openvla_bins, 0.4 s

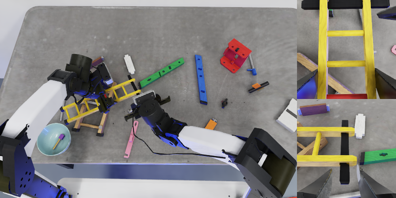R -31 -5 813, -38 -49 79, 90 -38 21, 28. L -135 -13 811, 45 15 88, 42 83 -36, 61. Camera 839, 0 -41 -91

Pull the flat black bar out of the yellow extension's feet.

128 127 127 128 128 128 0 128 128 128 128 128 128 58
